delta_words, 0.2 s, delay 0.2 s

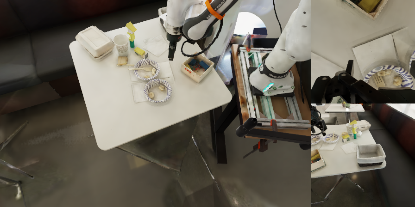R 90 833 733, -1 100 0, -18 0 -98, 88. Camera 975, 0 89 46, 100 0 0

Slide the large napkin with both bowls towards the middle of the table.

R left 1 down 2 away 1 tipaway 0
